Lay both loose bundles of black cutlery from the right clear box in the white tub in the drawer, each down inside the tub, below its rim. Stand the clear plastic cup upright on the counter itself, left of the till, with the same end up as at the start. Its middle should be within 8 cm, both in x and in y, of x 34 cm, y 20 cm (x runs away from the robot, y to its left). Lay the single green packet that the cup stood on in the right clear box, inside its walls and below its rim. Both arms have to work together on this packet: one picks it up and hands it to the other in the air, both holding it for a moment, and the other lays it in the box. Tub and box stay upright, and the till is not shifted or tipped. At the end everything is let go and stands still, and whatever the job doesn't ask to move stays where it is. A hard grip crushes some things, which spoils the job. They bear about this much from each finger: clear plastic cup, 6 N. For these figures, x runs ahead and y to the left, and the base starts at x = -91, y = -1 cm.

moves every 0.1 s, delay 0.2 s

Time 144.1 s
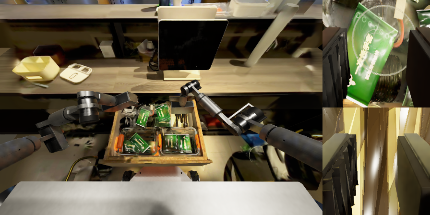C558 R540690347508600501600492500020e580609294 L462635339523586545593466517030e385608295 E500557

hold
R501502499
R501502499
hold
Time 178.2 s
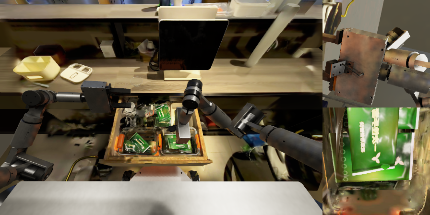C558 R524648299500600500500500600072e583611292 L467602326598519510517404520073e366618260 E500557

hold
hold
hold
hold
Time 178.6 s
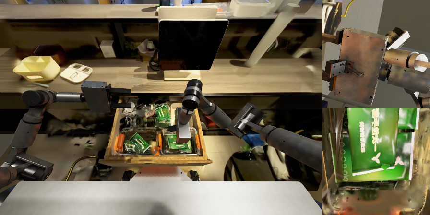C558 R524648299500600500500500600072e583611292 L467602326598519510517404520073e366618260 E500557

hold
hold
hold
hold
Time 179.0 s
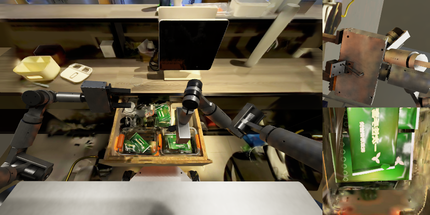C558 R524648299500600500500500600072e583611292 L467602326598519510517404520073e366618260 E500557

done
